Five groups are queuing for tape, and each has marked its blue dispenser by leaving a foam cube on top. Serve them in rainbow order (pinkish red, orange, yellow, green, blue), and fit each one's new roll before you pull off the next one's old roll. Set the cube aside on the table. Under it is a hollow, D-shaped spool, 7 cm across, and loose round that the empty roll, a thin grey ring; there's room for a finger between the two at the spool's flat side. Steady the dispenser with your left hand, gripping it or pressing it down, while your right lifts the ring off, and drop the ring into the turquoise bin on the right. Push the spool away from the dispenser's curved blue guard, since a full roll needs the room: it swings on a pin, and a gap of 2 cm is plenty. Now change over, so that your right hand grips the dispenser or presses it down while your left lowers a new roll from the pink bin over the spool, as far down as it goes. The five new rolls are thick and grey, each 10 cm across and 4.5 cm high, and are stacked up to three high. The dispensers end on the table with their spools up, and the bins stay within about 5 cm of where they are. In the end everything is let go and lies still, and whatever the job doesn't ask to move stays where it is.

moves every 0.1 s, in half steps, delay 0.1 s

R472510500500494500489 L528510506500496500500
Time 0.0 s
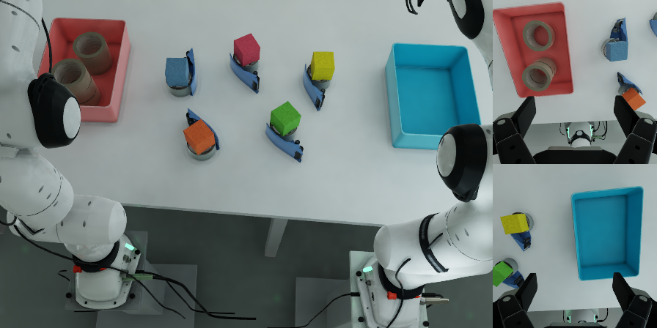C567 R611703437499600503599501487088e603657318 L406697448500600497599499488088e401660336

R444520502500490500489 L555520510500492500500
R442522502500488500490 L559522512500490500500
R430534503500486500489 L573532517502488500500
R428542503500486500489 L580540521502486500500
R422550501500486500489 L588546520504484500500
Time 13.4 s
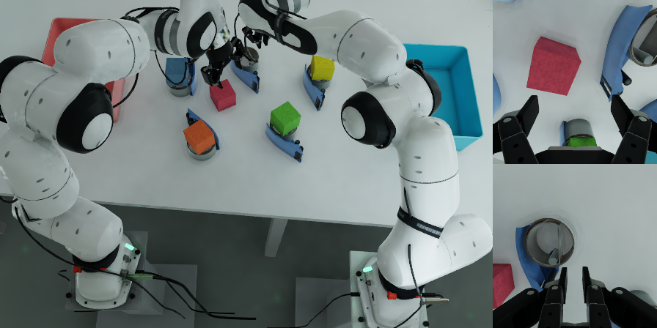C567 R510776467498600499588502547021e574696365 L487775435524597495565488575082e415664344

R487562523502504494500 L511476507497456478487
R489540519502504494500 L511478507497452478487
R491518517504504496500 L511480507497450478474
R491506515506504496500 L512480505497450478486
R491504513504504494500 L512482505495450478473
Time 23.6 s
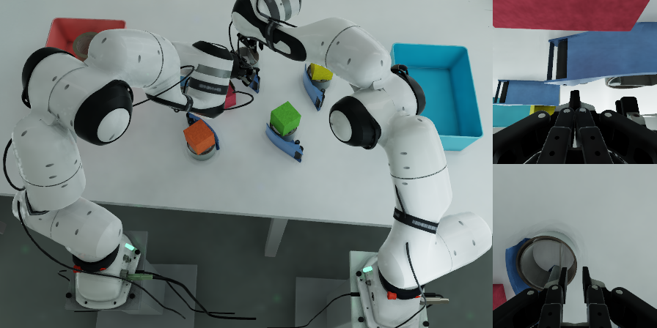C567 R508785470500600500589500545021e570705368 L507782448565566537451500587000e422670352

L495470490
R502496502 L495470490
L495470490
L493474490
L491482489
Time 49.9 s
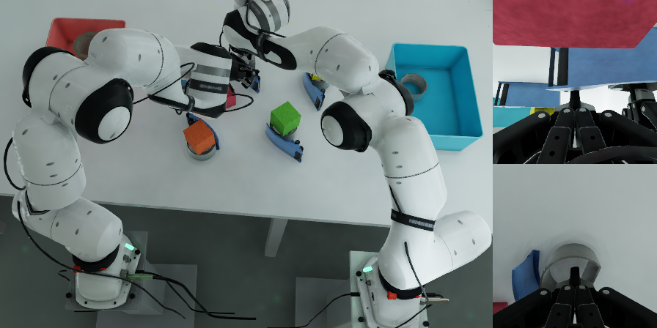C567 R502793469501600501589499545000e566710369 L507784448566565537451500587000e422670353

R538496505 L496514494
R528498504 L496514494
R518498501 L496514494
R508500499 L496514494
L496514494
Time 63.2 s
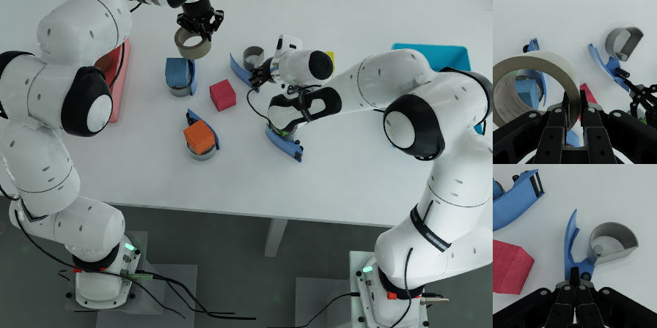C567 R504785448454576547572500570000e587673350 L471757457516599497599484497014e413667351

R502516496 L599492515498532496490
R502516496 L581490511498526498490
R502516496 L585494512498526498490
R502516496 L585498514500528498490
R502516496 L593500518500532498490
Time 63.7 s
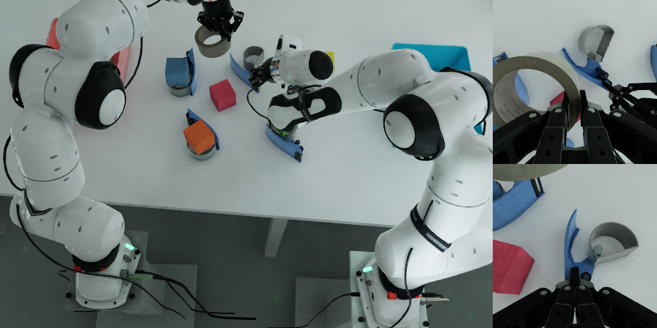C567 R504785448454576547572500570000e587673350 L485759459519598494596481482014e417672359

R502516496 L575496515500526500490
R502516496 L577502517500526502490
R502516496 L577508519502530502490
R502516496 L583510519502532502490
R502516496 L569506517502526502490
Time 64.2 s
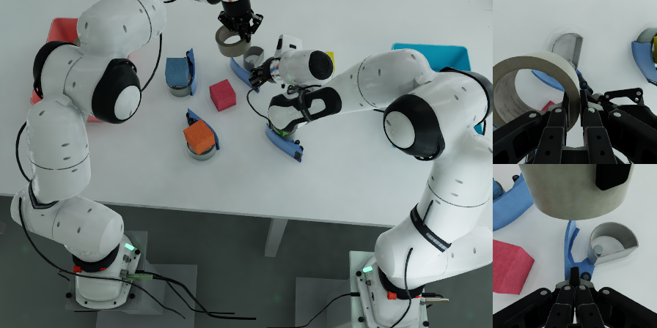C567 R504785448454576547572500570000e587673350 L500762461521597491592477467014e423679366

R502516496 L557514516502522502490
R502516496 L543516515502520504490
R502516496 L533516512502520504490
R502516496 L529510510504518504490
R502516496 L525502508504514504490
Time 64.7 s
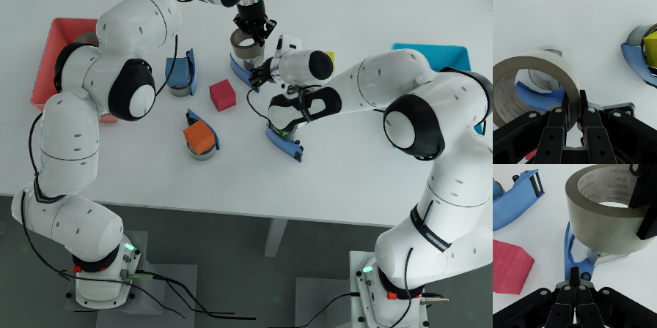C567 R504785448454576547572500570000e587673350 L509769463521597489587476456014e428687372

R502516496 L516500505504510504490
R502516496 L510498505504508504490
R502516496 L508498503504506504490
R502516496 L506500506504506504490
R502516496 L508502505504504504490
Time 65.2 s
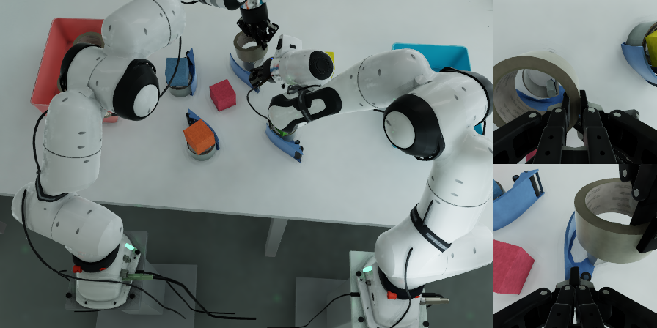C567 R504785448454576547572500570000e587673350 L511772463521597487585475453014e429690374

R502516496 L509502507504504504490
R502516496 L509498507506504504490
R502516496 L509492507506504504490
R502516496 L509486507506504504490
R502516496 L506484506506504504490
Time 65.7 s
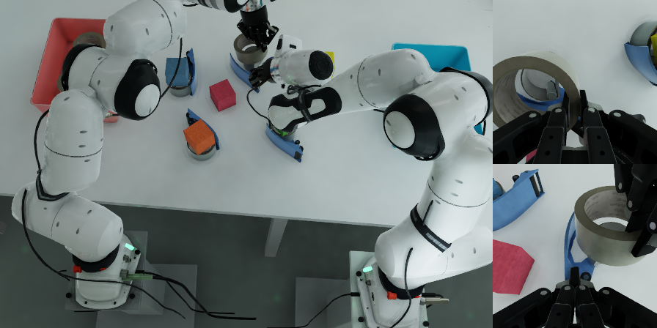C567 R504785448454576547572500570000e587673350 L511775463521597487585475454014e429691374

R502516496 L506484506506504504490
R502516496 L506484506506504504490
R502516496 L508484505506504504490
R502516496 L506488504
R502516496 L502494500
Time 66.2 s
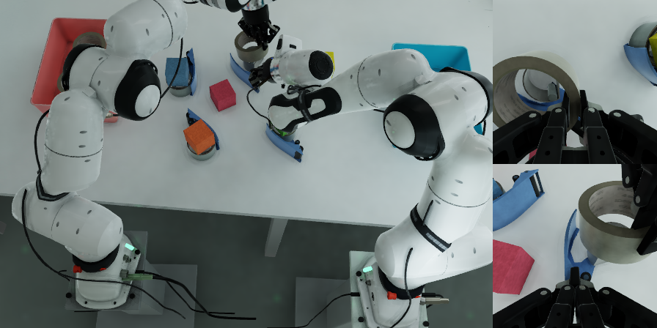C567 R504785448454576547572500570000e587673350 L511773464520597489584477451014e430691374

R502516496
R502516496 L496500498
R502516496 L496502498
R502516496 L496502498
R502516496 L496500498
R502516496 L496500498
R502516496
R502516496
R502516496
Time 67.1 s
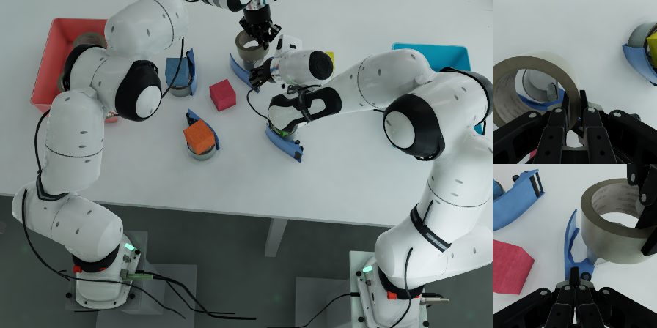C567 R504785448454576547572500570000e587673350 L512773464519598489584478450014e430691374

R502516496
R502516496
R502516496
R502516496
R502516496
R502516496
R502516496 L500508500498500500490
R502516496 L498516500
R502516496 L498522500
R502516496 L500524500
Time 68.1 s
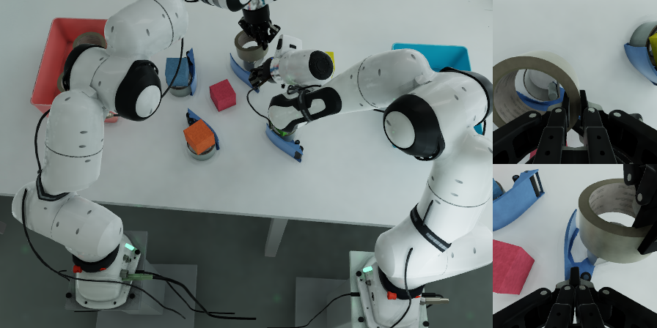C567 R504785448454576547572500570000e587673350 L511773464519598489585478451014e430691374

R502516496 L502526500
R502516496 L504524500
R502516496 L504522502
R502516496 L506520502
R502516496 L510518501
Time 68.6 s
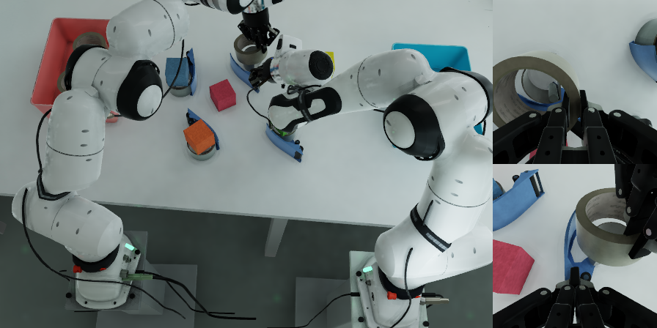C567 R504785448454576547572500570000e587673350 L511777463518598487585478452014e430692375

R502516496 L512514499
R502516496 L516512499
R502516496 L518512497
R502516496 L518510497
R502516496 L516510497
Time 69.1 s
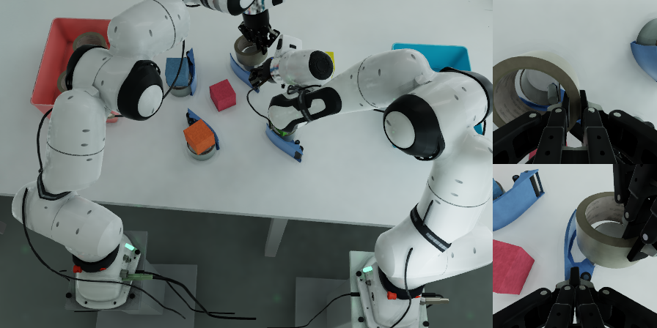C567 R504785448454576547572500570000e587673350 L511778463518598487585478452014e430693375

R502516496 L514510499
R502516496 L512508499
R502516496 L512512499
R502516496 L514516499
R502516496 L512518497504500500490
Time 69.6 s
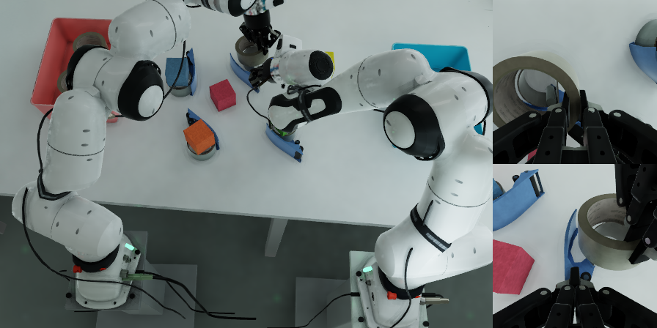C567 R504785448454576547572500570000e587673350 L512778463518598487585478451014e431693375

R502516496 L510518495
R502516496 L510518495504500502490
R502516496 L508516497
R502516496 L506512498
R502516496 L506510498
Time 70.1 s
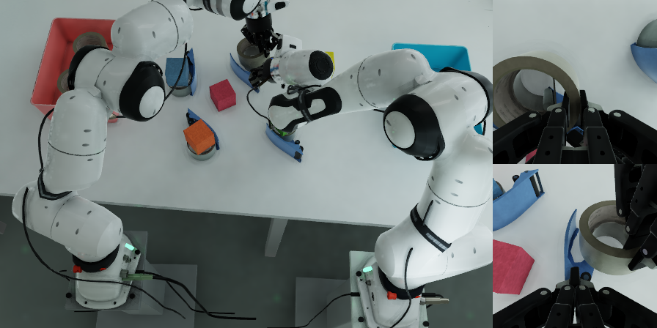C567 R504785448454576547572500570000e587673350 L513781462518598488585479451014e431693375

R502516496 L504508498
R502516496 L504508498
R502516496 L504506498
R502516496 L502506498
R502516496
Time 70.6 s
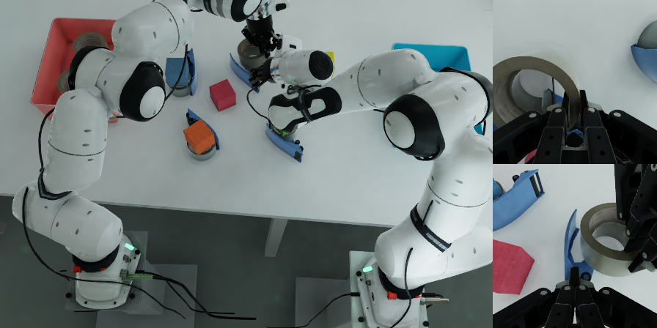C567 R504785448454576547572500570000e587673350 L513782462518598489585479451014e432693375

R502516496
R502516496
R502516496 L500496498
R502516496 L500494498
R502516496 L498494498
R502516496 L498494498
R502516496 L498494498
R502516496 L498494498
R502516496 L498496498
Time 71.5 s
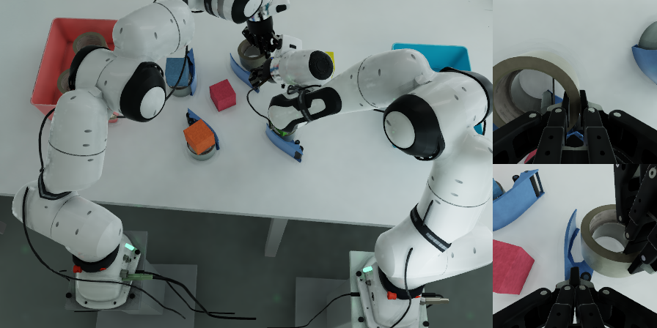C567 R504785448454576547572500570000e587673350 L514782462518598489585480451014e432693375

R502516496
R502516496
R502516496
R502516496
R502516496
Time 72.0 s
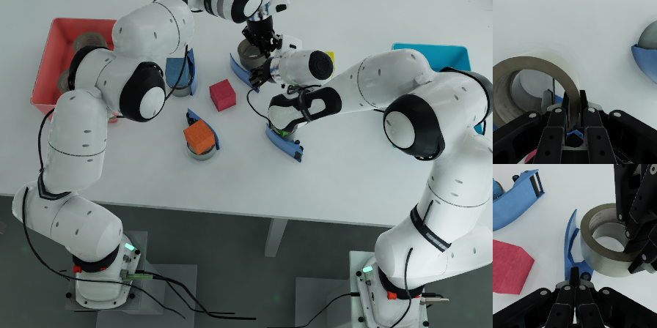C567 R504785448454576547572500570000e587673350 L513782462517598490585480451014e432693375

R502516496
R502516496
R502516496 L502514498507504512490
R502516496 L504530494514508523490
R502516496 L506542494518510531490
R502516496 L507552491520512533490
R502516496 L506560496514508523490
R502516496 L504566500507504512490
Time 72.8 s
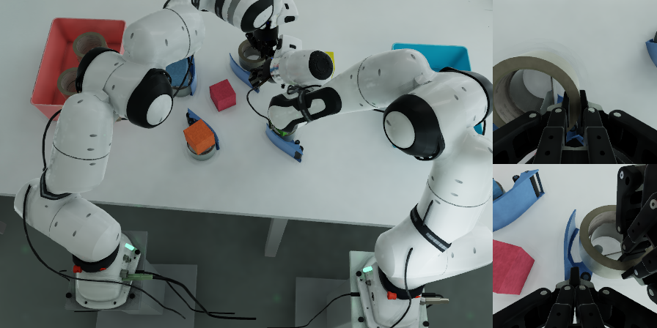C567 R504785448454576547572500570000e587673350 L514785461504600498584496446014e436693372

R502516496 L502558502
R502516496 L500546504
R502516496 L500532504498502502514
R502516496 L502522504498502502508
R504516496 L502520504498502502508
